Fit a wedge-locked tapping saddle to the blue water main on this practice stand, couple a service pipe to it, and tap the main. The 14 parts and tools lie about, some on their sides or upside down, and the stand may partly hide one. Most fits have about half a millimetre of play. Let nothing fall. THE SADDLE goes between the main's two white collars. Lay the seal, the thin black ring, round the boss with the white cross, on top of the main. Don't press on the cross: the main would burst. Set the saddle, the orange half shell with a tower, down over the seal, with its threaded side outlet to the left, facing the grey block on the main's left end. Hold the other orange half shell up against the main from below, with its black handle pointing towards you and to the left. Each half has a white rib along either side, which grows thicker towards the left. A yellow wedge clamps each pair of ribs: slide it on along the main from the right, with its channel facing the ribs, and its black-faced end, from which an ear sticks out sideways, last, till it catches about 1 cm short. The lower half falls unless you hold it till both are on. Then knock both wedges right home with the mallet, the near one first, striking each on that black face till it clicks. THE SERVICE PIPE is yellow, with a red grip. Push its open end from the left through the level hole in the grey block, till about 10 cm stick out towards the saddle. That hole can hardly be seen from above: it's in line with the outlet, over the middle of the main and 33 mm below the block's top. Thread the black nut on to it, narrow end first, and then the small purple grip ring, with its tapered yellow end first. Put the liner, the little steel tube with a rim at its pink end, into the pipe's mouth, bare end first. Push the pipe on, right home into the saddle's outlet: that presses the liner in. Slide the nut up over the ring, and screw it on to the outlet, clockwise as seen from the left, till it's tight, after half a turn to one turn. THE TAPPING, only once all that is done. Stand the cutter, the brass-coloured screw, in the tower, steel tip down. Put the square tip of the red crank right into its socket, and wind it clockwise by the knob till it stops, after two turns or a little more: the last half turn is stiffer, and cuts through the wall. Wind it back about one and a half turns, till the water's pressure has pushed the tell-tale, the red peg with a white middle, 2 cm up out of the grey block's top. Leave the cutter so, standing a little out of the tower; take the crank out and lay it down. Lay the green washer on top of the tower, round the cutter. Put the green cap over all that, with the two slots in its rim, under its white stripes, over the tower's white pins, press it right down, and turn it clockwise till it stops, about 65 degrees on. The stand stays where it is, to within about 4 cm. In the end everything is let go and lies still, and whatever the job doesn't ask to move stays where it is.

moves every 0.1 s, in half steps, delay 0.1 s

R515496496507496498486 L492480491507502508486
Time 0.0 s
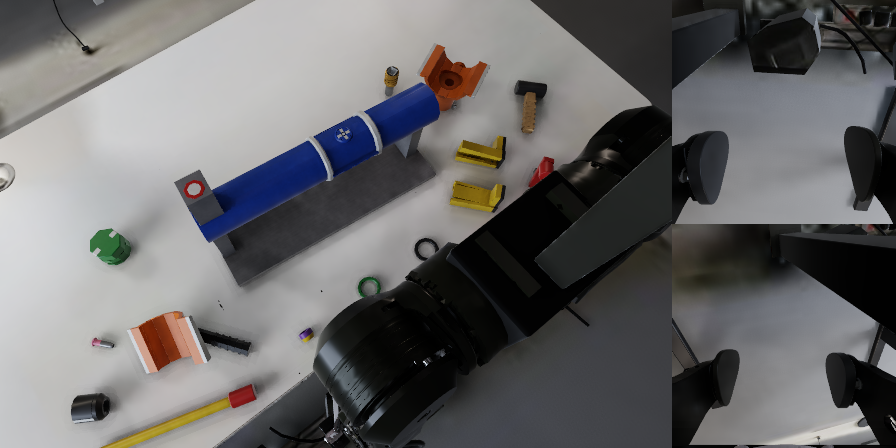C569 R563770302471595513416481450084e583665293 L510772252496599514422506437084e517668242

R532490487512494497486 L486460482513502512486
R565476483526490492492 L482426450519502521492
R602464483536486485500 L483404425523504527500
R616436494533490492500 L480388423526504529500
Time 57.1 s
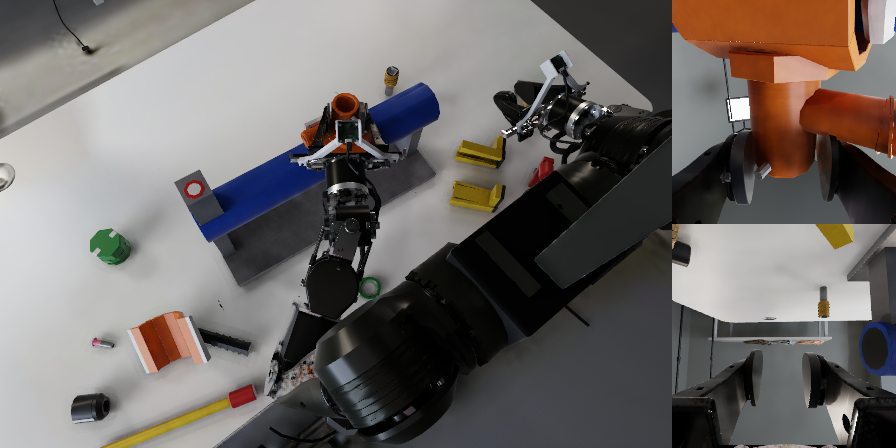C569 R576675382453542578414501448038e635623311 L504650357497500600400499497042e488667259

L502514501
L503512500
L503508500
L502508501
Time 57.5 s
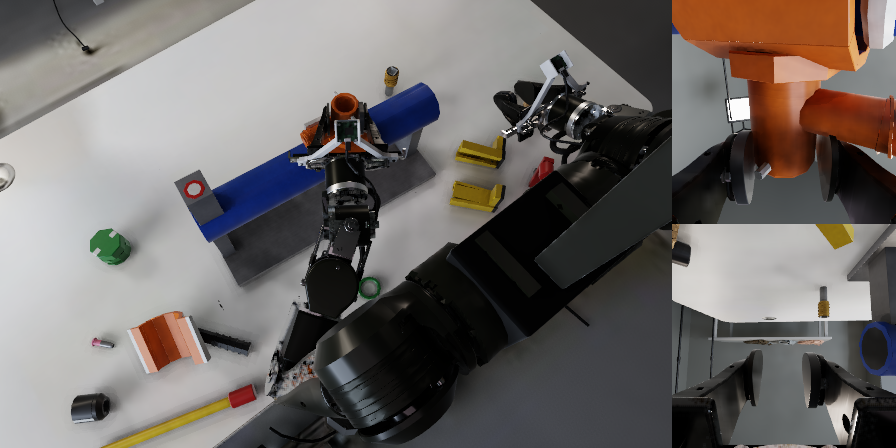C569 R576675382453542578414501448038e635623311 L503650357497500600400499497042e488667259

L502506501
L500506500
L500506500
L502506501
L502506501
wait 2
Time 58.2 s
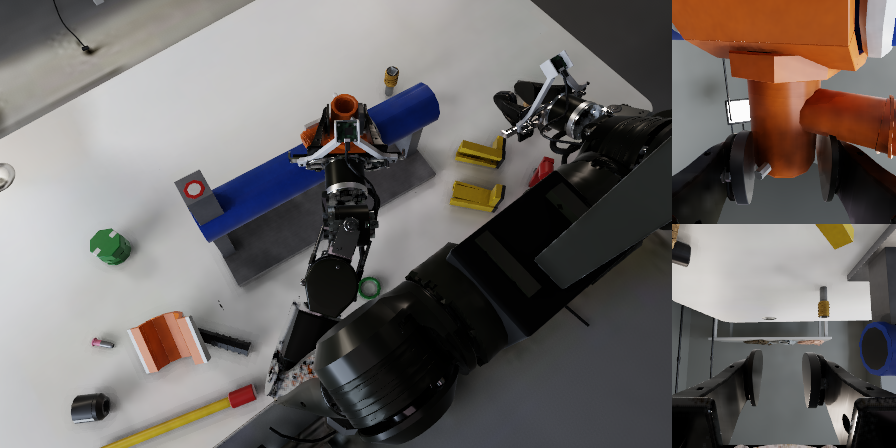C569 R576675382453542578414501448038e635623311 L503651357498501600400499498042e488667259

hold
L501502498
L500504500
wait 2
L500502500500502500514
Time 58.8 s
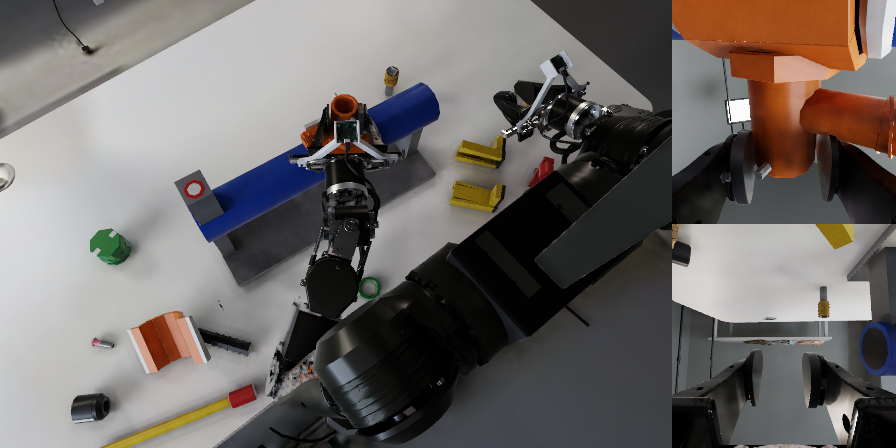C569 R576675382453542578414501448038e635623311 L503651357497500600400499497042e488667259

L500502500500502500514
L498500499500500503510
hold
hold
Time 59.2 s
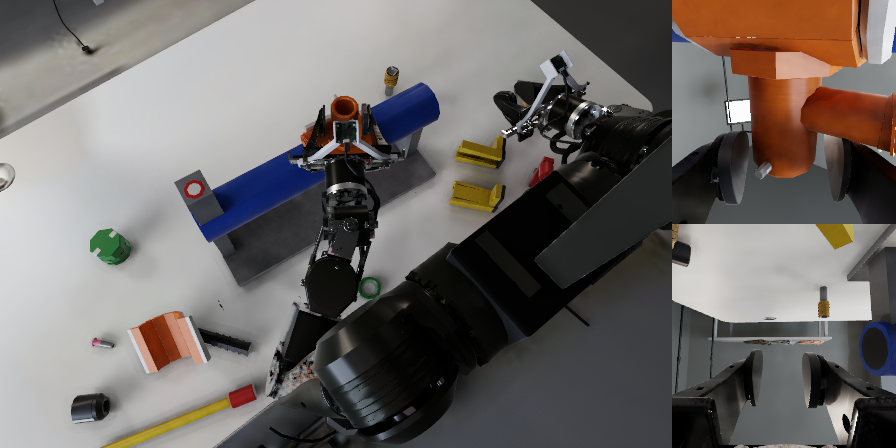C569 R576675382453542578414501448038e635623311 L503652357498501600400500498054e488667258

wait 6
L501498478
L505498456
L497514420492492494490
L484532397486484489490
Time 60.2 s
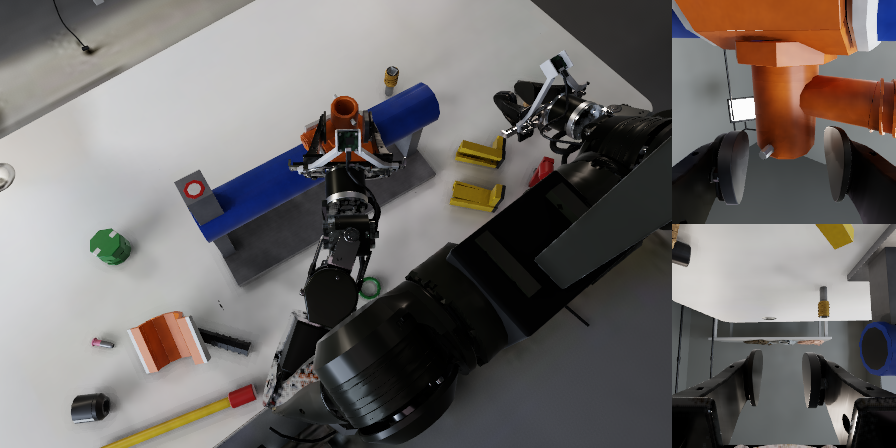C569 R576675382453542578414501448038e635623311 L503651350496500600400500496051e488666251

L462554390476470485494
L442568393470456483500
L435576400467452481500e578484401
L435580403468452479500e590484415
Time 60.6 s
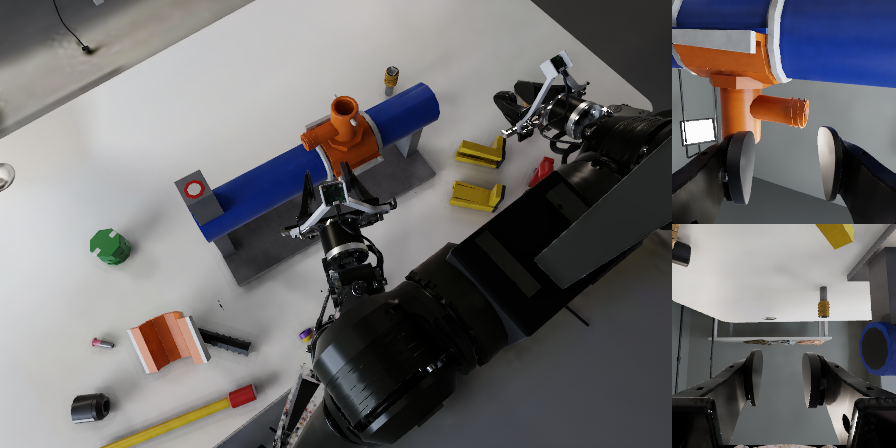C569 R576675382453542578414501448038e635623311 L494660332475515596404506474045e492664235

L434586401468446476500
L437586404468448476500
L436580405470450480500e572484466
L434580404470450480500e578488478
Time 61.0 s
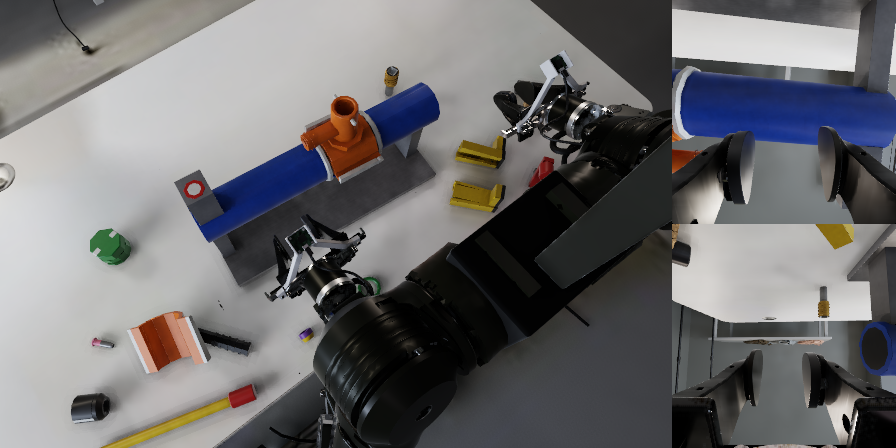C569 R576675382453542578414501448038e635623311 L480674314448537577420509441045e504660222

L438584402469448477500
L440582403471450479500
L439576408474452481500e547504514
L441572412476452482500e548512526
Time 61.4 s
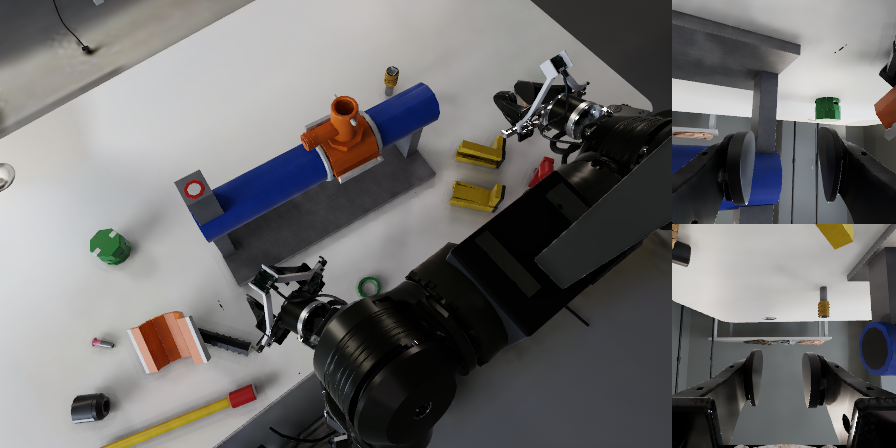C569 R576675382453542578414501448038e635623311 L465691293432559543448502415045e514659221

L455564422479458482500
L465554437482466484500
L469536455488476489500e523514532
L478526469492482491500e531514535
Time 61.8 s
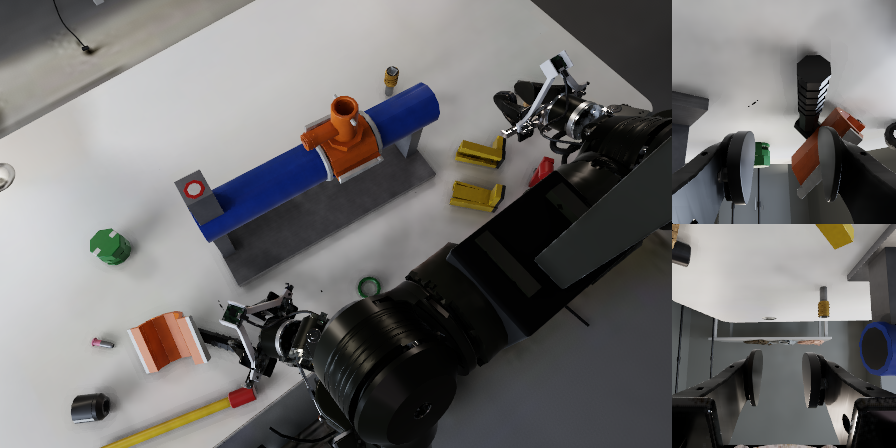C569 R576675382453542578414501448038e635623311 L458701280431570520467494406045e519661224

L493516482498486493500
L501508498
hold
hold
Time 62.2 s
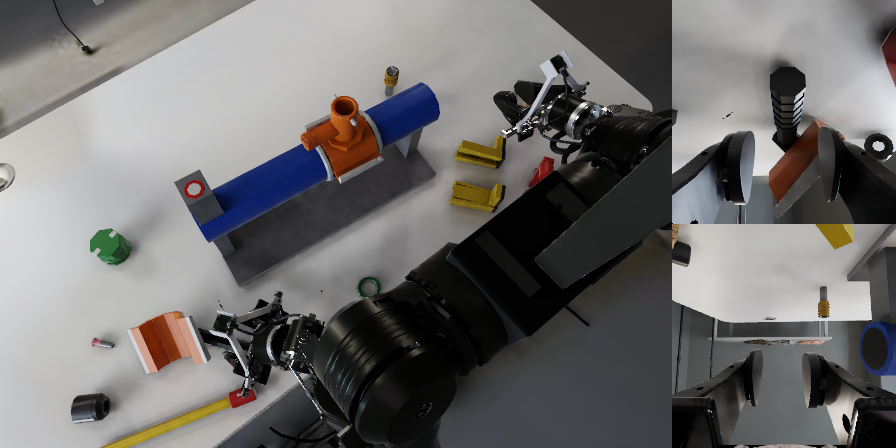C569 R576675382453542578414501448038e635623311 L456704277432572514473492404045e522662227

hold
hold
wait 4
L492512497
L484524495497500500500
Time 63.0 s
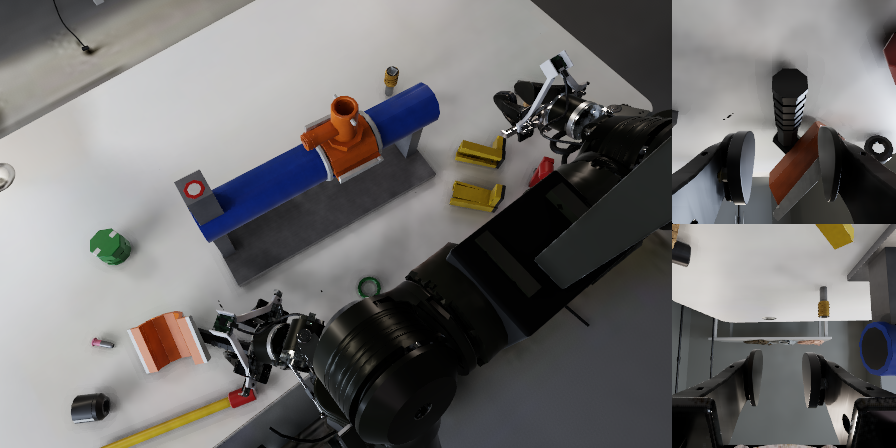C569 R576675382453542578414501448038e635623311 L456704277432572513473493404045e522663228

L472532497e503512530
L465532504e501516536
L472526507
L478518509503500502500
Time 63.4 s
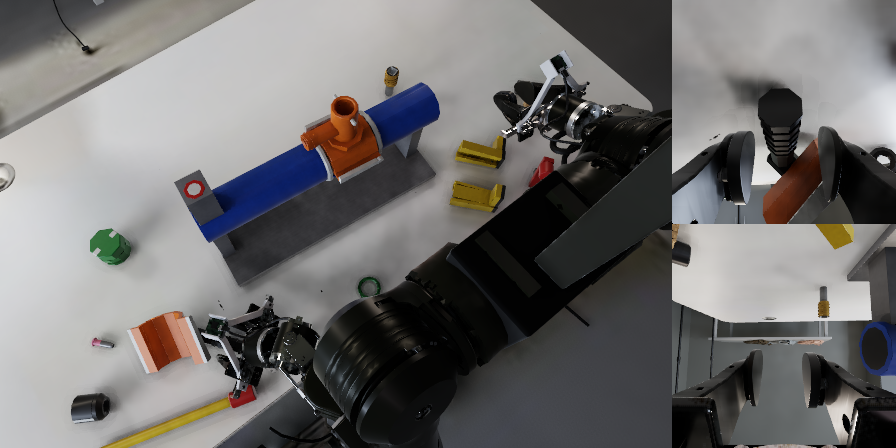C569 R576675382453542578414501448038e635623311 L451711277433573512473491404045e522665232

L487508508
L493502502
L496496502502500501464
L496496502502500501464
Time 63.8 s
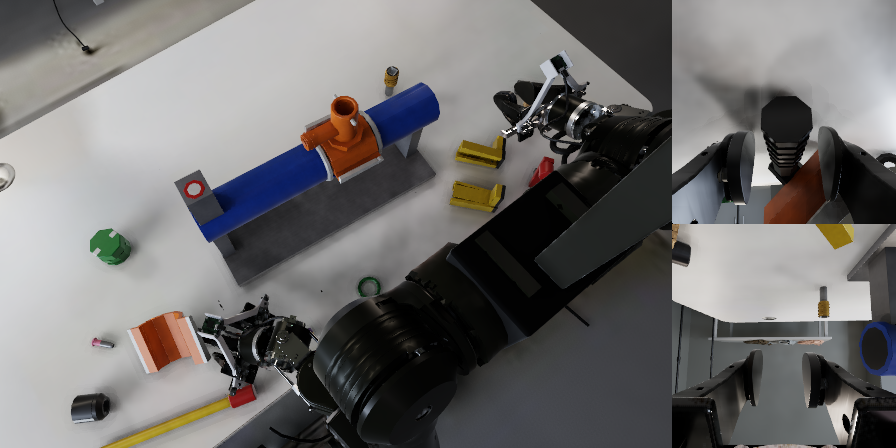C569 R576675382453542578414501448038e635623311 L450713278432572513473492404032e520666234

L497498500502500501478
L497498500500502503487
L497498500500502503487
L497498500500500500487
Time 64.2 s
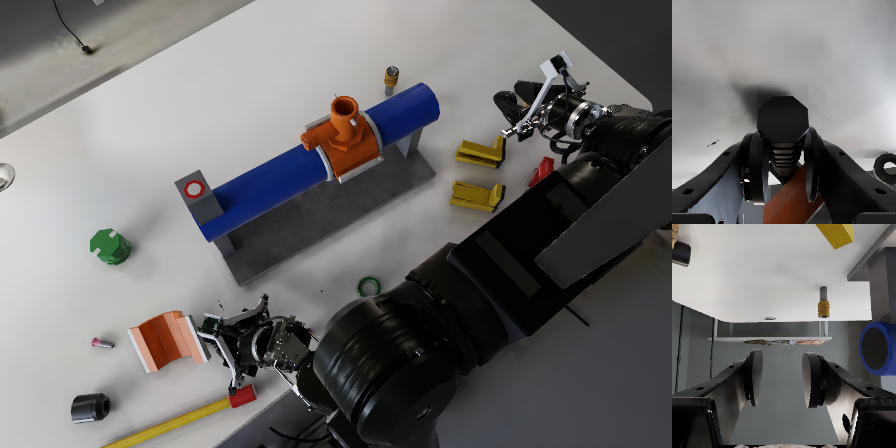C569 R576675382453542578414501448038e635623311 L450713278432572514473493404024e520666234

hold
hold
R482496487496496505506 L498476499500500503490
R466494475496490509506 L497452500
R441488459493482517500 L511422508506508509490
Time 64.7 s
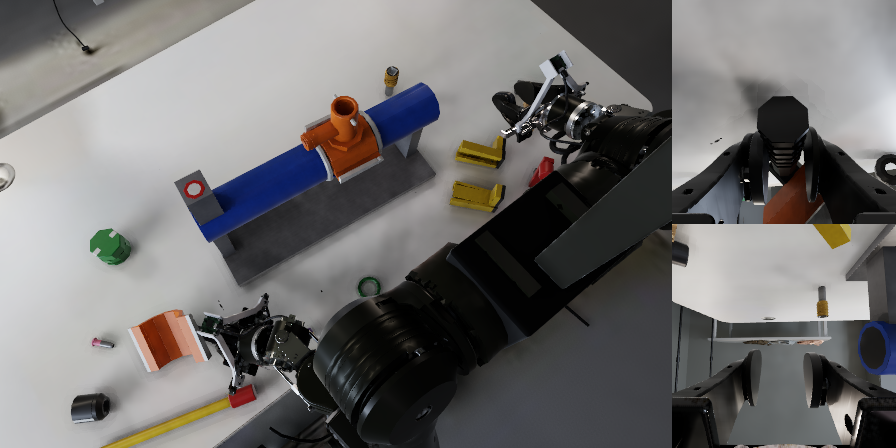C569 R573674380450541576416498446044e635623311 L450709279433573514473494404024e521665232

R426486445491478523500 L529408511510516510490
R412480437490474527500 L561424522516530512490
R407476434490472527500 L579444531521540515490e551454441
R405474430490470530500 L590454536525546516490
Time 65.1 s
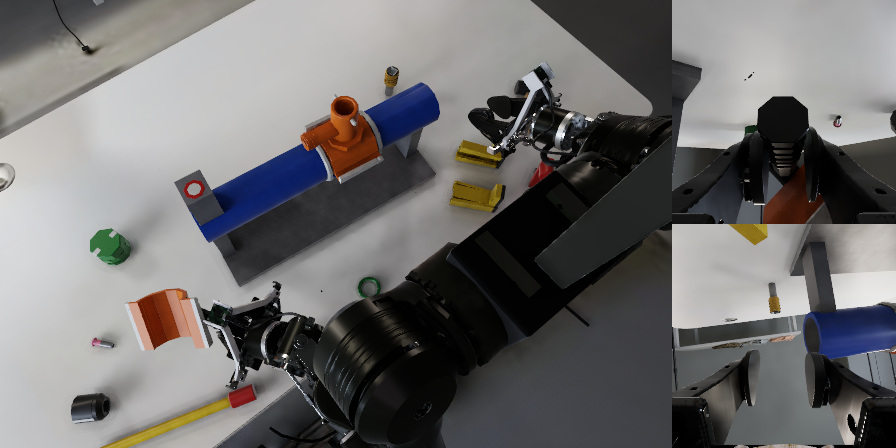C569 R557671368431538562429482432044e634625311 L458693284430562535456501410024e525660225

R406472428490470530500 L589450538529546519490
R409470428490472530500 L582446541530546520490
R410464426490472530500e474550491 L575444543530546520490e489460447
R411464422490470530500 L570442547529548521490e472472457
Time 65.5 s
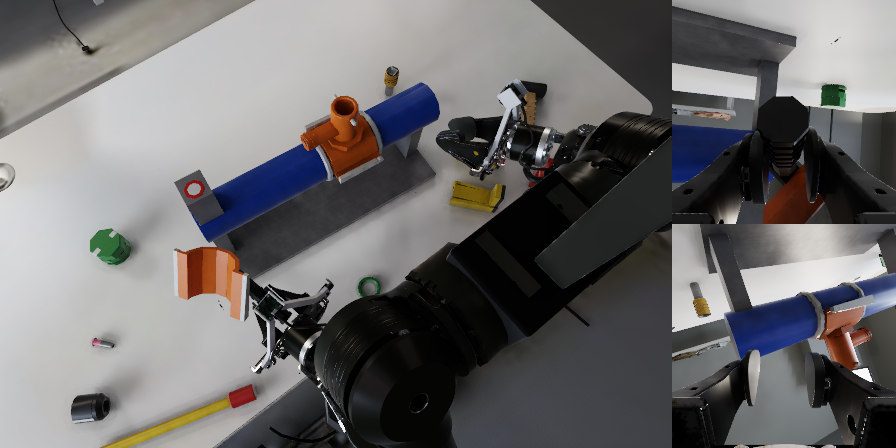C569 R541667354416528546446466423044e632630311 L472684293438544564432510427024e530653216

R413460423490472530500 L568442553531550523490
R414462421490472530500 L563440556531550523490
R417460421491472533500 L560440560531550523490
R422464427490474530500 L556442559531548523490
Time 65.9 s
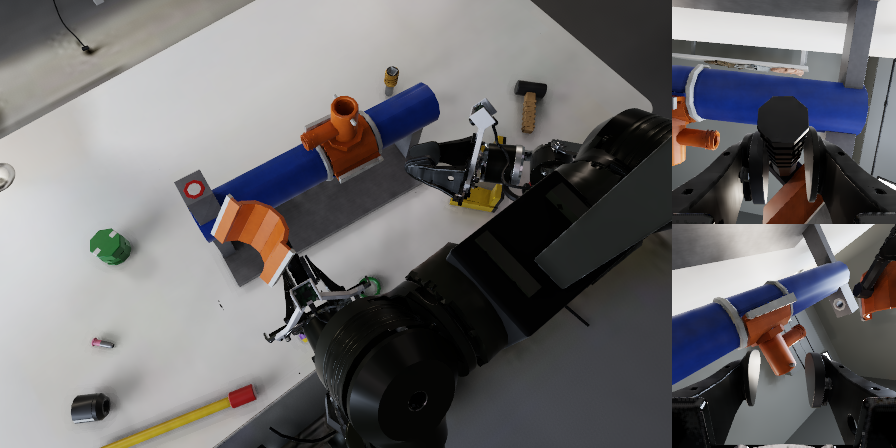C569 R525661338404514526471451418044e626640310 L486673303460520589410510457024e524650211

R427466431491476526500 L552442558532546521490
R435470440493478522500 L543452546527538517490
R445472447495480521500 L536456539524532515490
R460480463497486515500 L527468527516524512490
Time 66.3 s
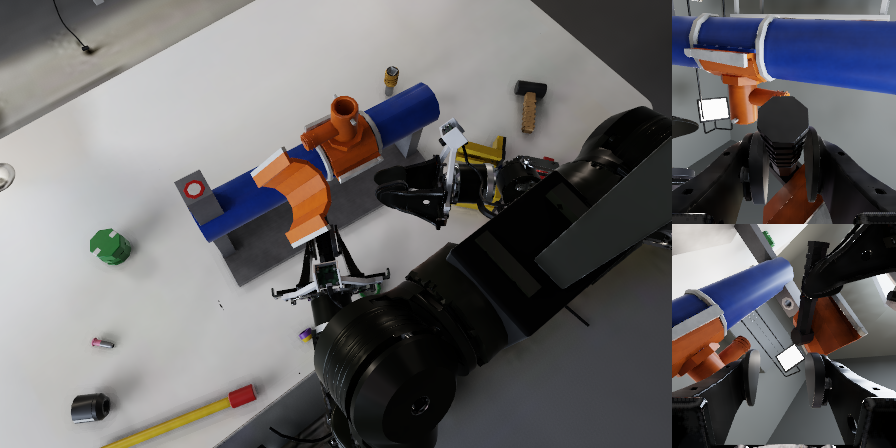C569 R511655323400498507496443418044e616650309 L497663314489497599401503489024e515654213

R470484470497488510500 L520474520513518509490
R483490483501494506500 L510484510509510504490
R492496494 L505490504504504501490
R497498498 L502494501
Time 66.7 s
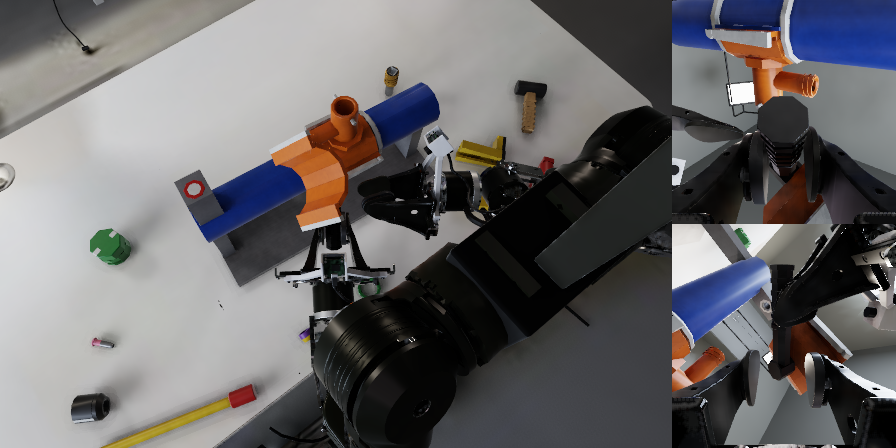C569 R507653319400494502502442418044e613653309 L499660317497492600400499497024e512656215

L502494501
L502492501
L502492501
L502494501
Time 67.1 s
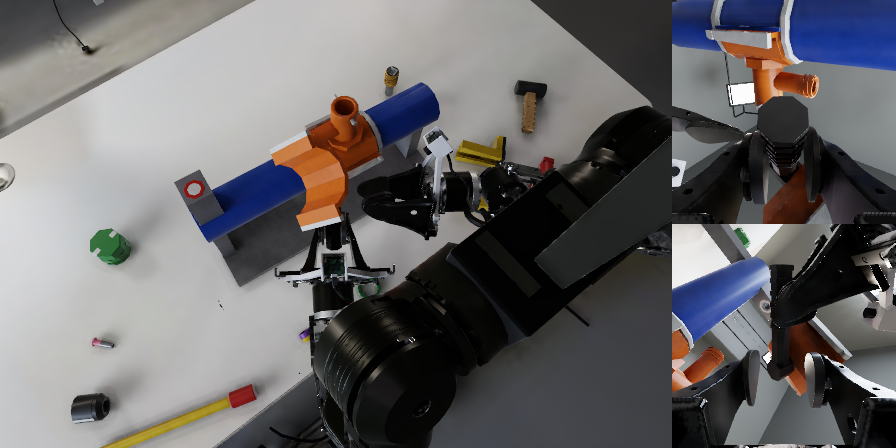C569 R507653319400493502502442418044e612654309 L499660317497492600400499497024e512656215

hold
hold
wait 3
R484500501497500500500
R472498501
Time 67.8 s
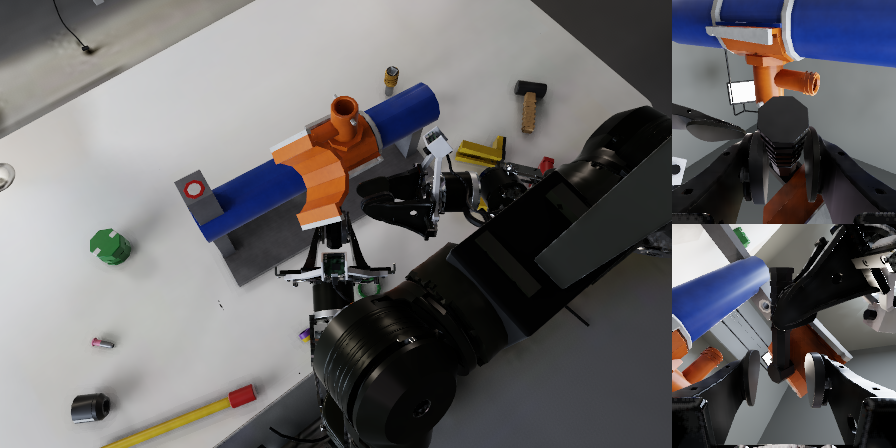C569 R506653319400493502502442418044e610655309 L499659317497492600400499497024e511656215

R458496504496500502500
R450496503
R456496502
R466496502
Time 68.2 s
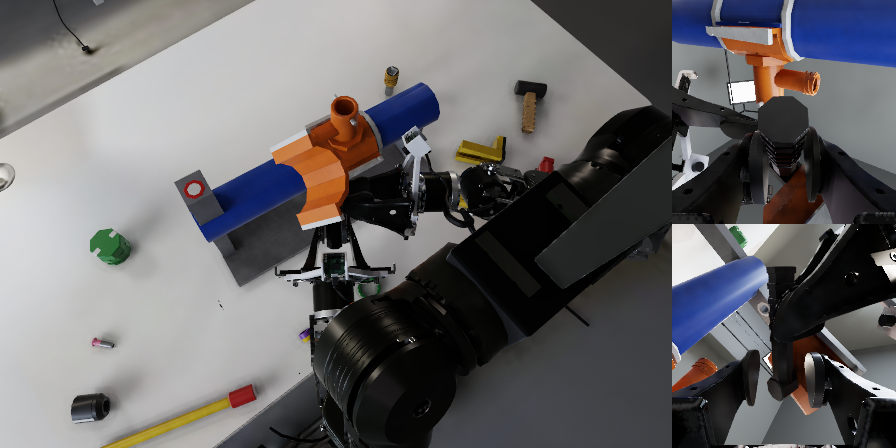C569 R499653319400493502502441420044e605658309 L499659317497492600400499497024e511656215

R482498501500500500500
R494502501
R500502500500500497466
R500502500500500497466
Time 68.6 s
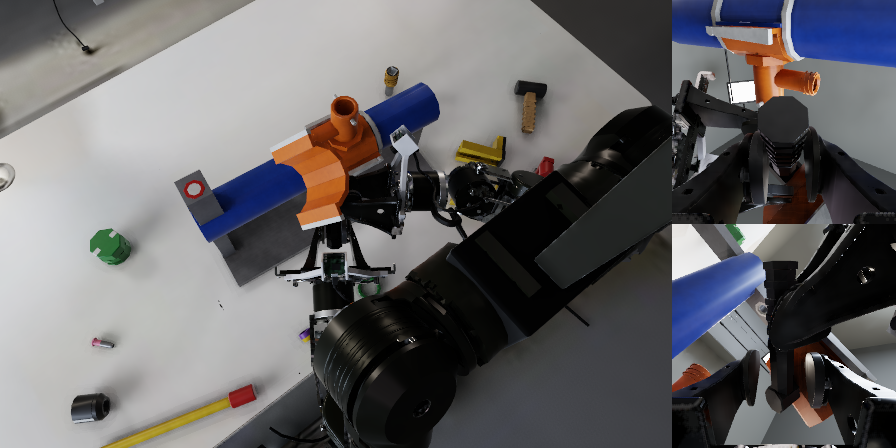C569 R496652319400493502503441420038e601660309 L499659317497492600400499497024e511656215

R500502500501500498479
R500500500500500500490
R500500500500500500490
R500500500500500500490
L500500500500500500516
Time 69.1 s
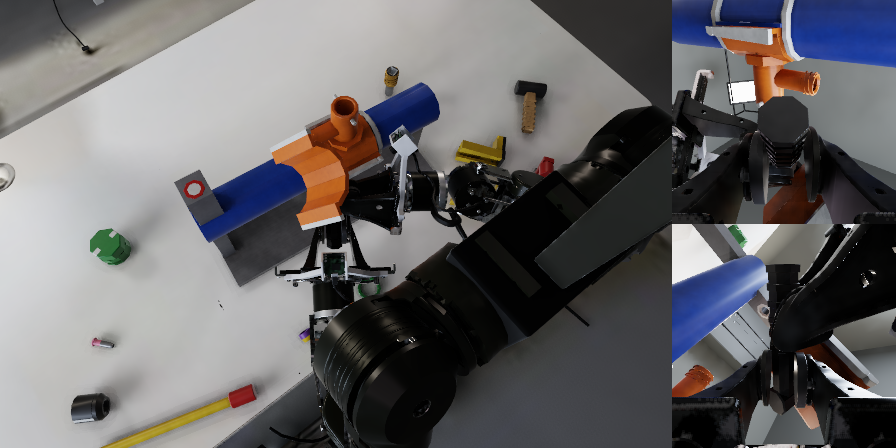C569 R496653319400494502502441420021e601660309 L499659317497492600400499497024e511656215

L500500500500500500516
L500504500499500502512
R500496500 L500508500
R500496500 L500506500
